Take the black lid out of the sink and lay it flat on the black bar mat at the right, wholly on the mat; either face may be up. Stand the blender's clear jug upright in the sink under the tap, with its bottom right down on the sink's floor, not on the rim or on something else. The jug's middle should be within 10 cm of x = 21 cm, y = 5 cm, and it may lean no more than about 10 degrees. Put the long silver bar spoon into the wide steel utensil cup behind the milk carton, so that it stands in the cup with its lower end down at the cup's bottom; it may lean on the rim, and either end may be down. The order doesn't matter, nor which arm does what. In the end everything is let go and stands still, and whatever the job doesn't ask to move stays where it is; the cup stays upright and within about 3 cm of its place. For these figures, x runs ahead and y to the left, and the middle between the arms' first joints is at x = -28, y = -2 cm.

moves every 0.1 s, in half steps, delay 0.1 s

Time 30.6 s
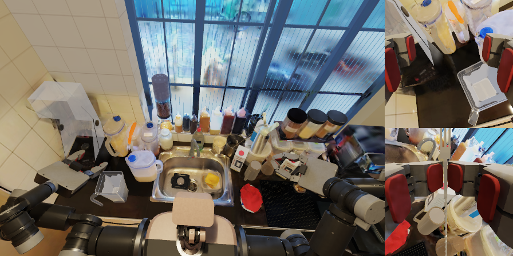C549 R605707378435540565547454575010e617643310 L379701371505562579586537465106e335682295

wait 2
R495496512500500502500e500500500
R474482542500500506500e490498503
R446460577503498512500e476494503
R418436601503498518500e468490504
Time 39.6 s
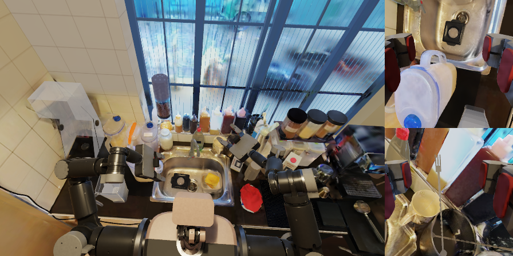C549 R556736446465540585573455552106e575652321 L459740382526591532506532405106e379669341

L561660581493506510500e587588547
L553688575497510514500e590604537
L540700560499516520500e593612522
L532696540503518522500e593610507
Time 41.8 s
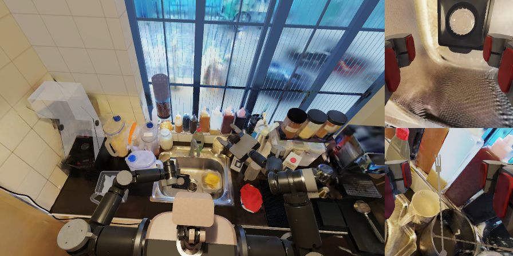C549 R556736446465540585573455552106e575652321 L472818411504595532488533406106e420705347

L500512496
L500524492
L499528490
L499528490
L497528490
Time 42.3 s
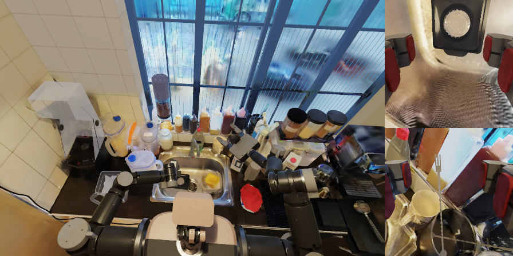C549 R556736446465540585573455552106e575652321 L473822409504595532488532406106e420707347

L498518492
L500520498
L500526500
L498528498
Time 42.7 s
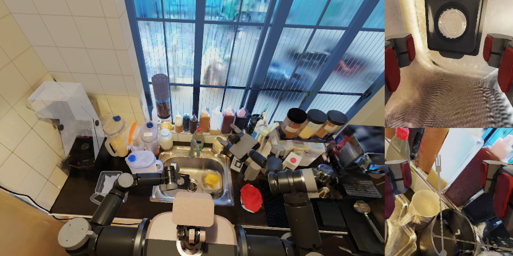C549 R556736446465540585573455552106e575652321 L473827408504595532488532406106e420710346

L500528498
L500530500
L500530500
L498522498
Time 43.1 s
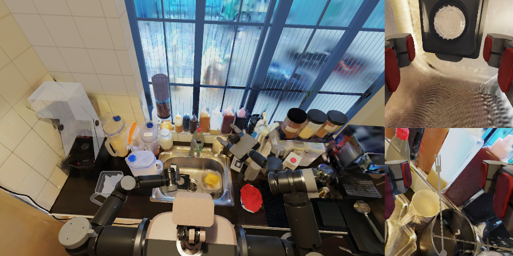C549 R556736446465540585573455552106e575652321 L472833408504595532488532406106e422714344

L498522498
L500526500
L500526498
L500520498
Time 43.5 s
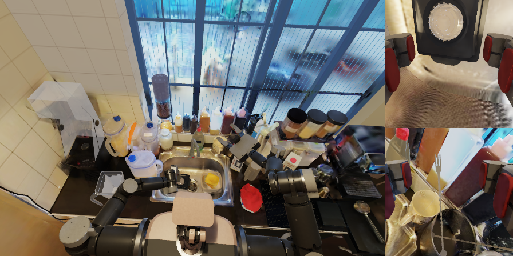C549 R556736446465540585573455552106e575652321 L472838408504595532488532406106e424717343

L500514500
L510506503506502498493
L516500507510502497493
L514498507510502499500
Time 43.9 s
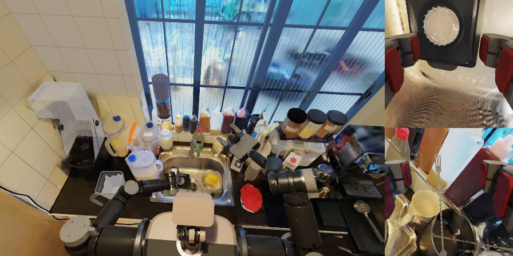C549 R556736446465540585573455552106e575652321 L475841408505594534488535407096e425719342

L514498507510500499500
L514500507508502500487
L512500507506502500488
L510500505506500500509
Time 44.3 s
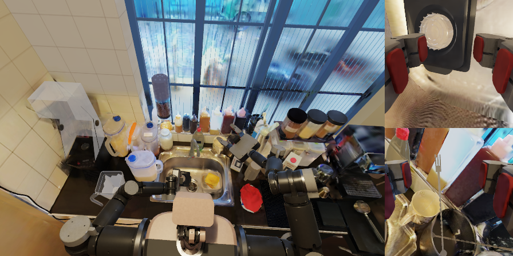C549 R556736446465540585573455552106e575652321 L477840410506591540487541410080e425719341

L510500505
L508500506504500500500
L508500506
L508502504502502500500
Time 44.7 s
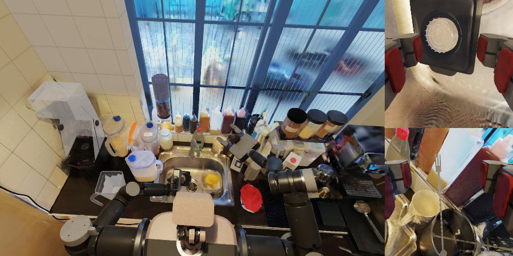C549 R556736446465540585573455552106e575652321 L479840412506590544488544411086e426720340

L504500502
L502500500502500500489
L504500504502500500490
L506500504
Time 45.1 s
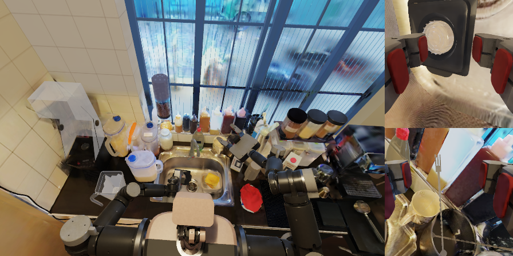C549 R556736446465540585573455552106e575652321 L480840412506589545488545412074e427721340

L506500502
L504500502502500500500
L504500502
L504502504
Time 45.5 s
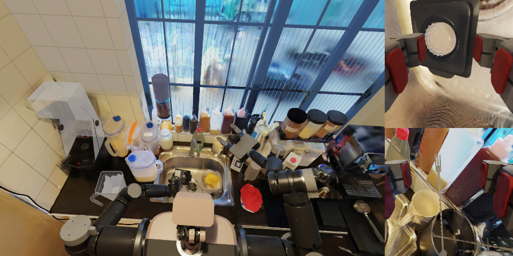C549 R556736446465540585573455552106e575652321 L481840413506589546488546412076e428721339

L504502502502500500500
L504500502
hold
L502500504
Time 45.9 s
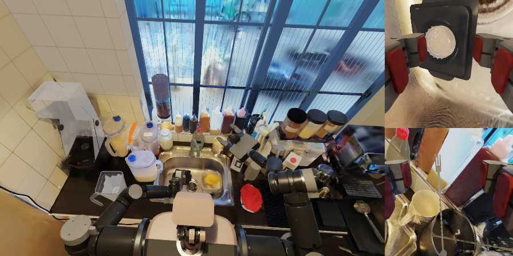C549 R556736446465540585573455552106e575652321 L482840413507588547487547413075e429722338

L504500502502500500500
L504500502
L504500504
hold
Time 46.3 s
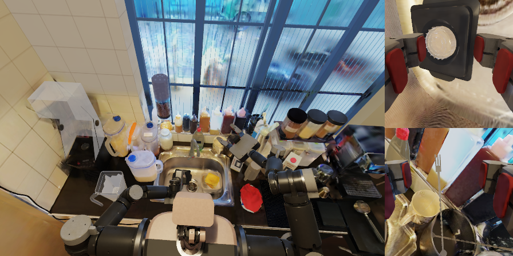C549 R556736446465540585573455552106e575652321 L483840414507588547488548413076e430722337

Le492502502
Le490502505
hold
hold
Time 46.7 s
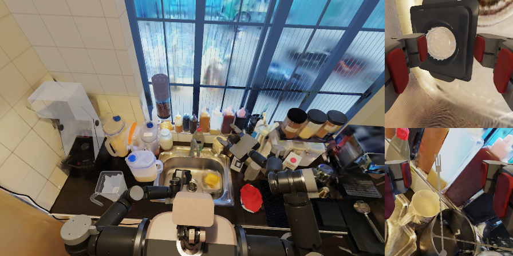C549 R556736446465540585573455552106e575652321 L483840414507588547488547413075e431723337

hold
hold
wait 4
L504500498500506500500e492494506
L510500491500516504500e495482512
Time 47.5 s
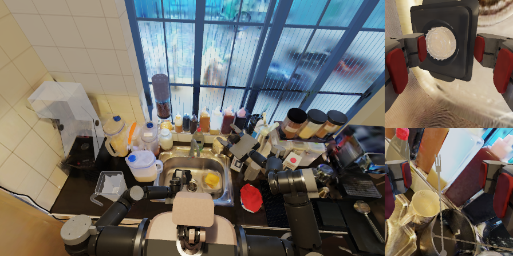C549 R556736446465540585573455552106e575652321 L484841413507588547487547413076e431722337

L507500488497528510500e501468516
L497502484495536514500e505454520
L475502489495536516500e503446522
L452502497497534518500e503444518
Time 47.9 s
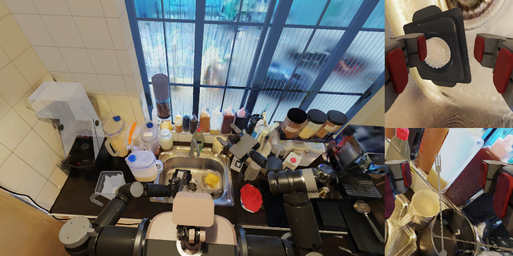C549 R556736446465540585573455552106e575652321 L485841410511590542464543417075e431716340

L436498510497526518500e503450514
L435496514499518516500e504462508
L459494512500508508500e502474506
L480498505e500490502
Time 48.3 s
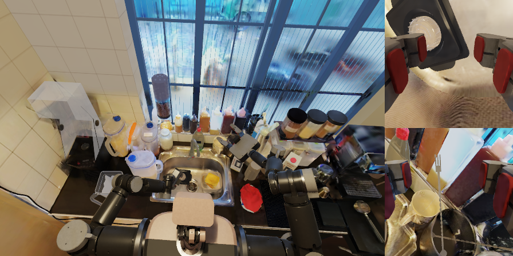C549 R556736446465540585573455552106e575652321 L473841411507592539446536424075e431706343

L496498502
hold
hold
hold
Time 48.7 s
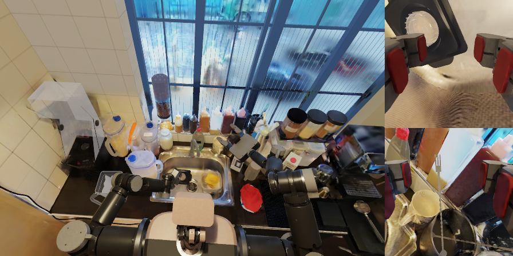C549 R556736446465540585573455552106e575652321 L472841411507592539445536425075e431705343

L500504504498508500500
L500506508498516502500
L508504506500512500500
L514502503500508500500
L510500503
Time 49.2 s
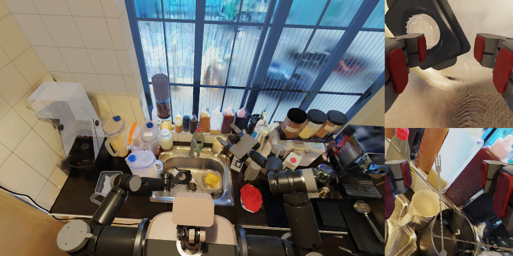C549 R556736446465540585573455552106e575652321 L473841412509592538438535430076e430707344

L512500501498504498500
L512500501498506496500
L514500499500506496500
L508500500
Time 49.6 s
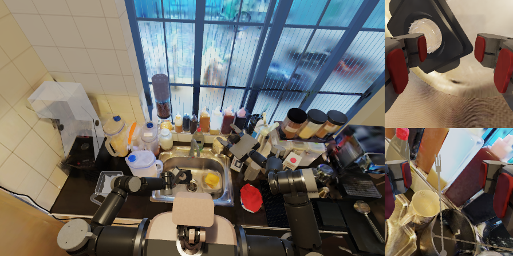C549 R556736446465540585573455552106e575652321 L475842413512592536436535432076e429709344

L508500502500502498500
L508500502
L510500501500500498500
L510500501500502498500
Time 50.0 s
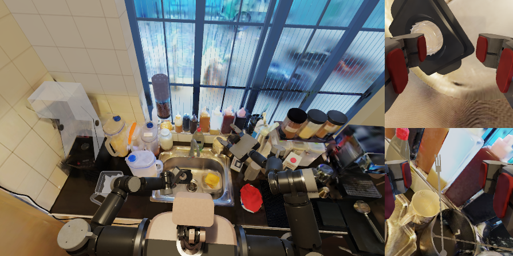C549 R556736446465540585573455552106e575652321 L476842413513592536435536433077e428710344

L506500500
L504500500500500498505
L506500500
L506498502500502498500
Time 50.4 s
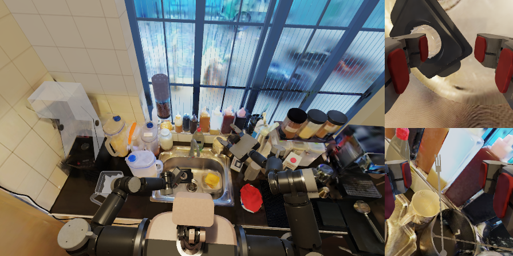C549 R556736446465540585573455552106e575652321 L478842413515592536436537433075e428710344

L506500502
L506500502
L504500500500500498500
L504500500
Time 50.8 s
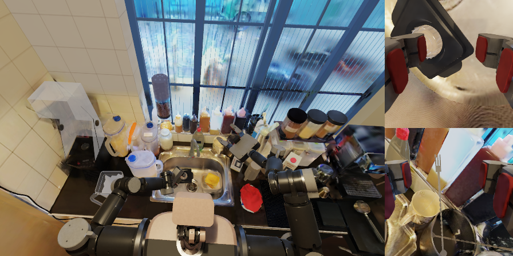C549 R556736446465540585573455552106e575652321 L479842413516592535435537433074e428711343

L504498502500500498505
L504500500
L504500500
L504498500500502498500
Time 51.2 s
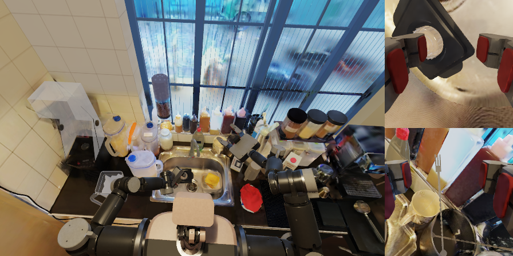C549 R556736446465540585573455552106e575652321 L479842413517592535436537433076e428711344

L506498500
L506498502500500498505
L506500500
L504500500
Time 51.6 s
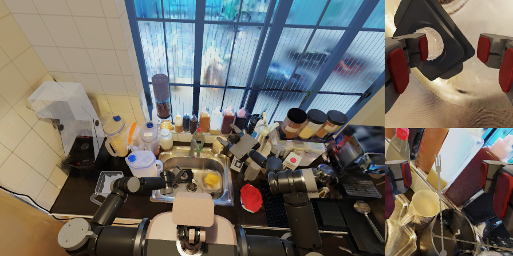C549 R556736446465540585573455552106e575652321 L480842413518592535436538433074e427711344

L500500500500500500505
hold
hold
hold
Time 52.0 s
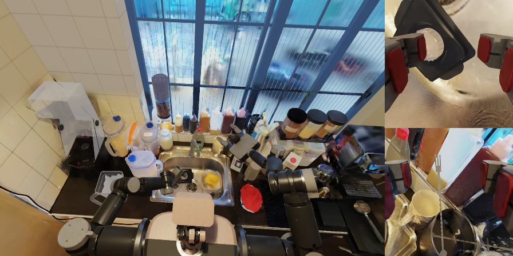C549 R556736446465540585573455552106e575652321 L480842413518592535436538433076e427711344

hold
hold
hold
hold
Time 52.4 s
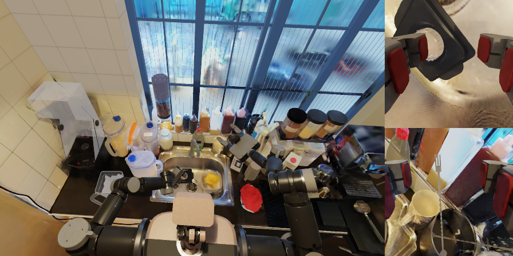C549 R556736446465540585573455552106e575652321 L480842413518592535436538433075e427711344

hold
hold
hold
hold
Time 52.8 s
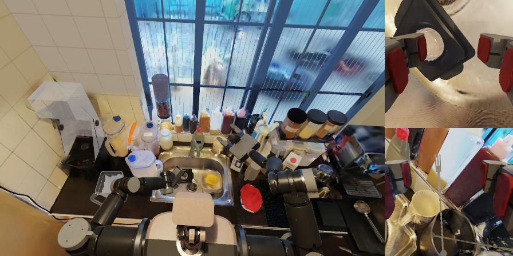C549 R556736446465540585573455552106e575652321 L481842413518592535436538433076e427711344

hold
hold
hold
hold
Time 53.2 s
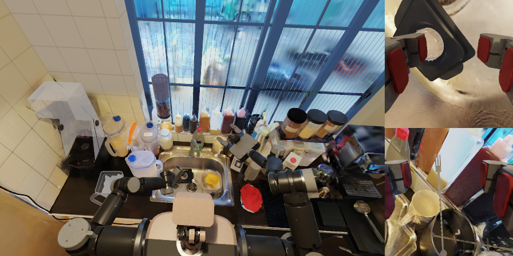C549 R556736446465540585573455552106e575652321 L480842413518592535436538433075e427711344

hold
hold
hold
hold
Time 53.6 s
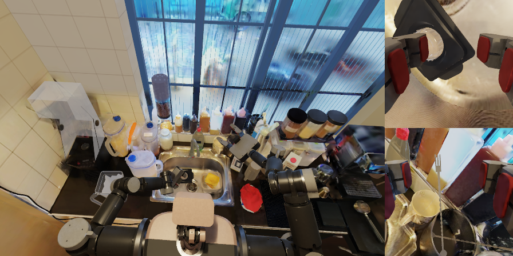C549 R556736446465540585573455552106e575652321 L480842413518592535436538433075e427711344

hold
hold
hold
hold
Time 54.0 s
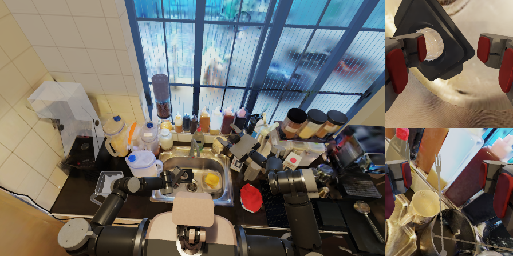C549 R556736446465540585573455552106e575652321 L480842413518592535436538433075e427711344

hold
hold
hold
hold
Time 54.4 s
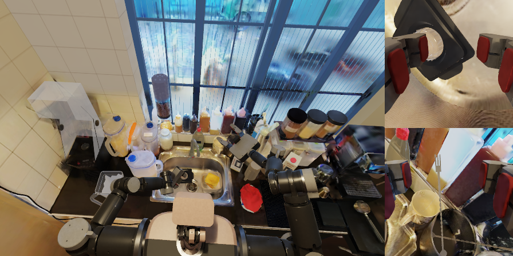C549 R556736446465540585573455552106e575652321 L480842413518592535436538433075e427711344

hold
hold
hold
hold
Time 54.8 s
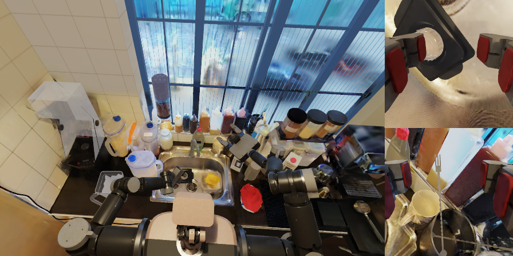C549 R556736446465540585573455552106e575652321 L481842413518592535436538433076e427711344

hold
hold
hold
hold
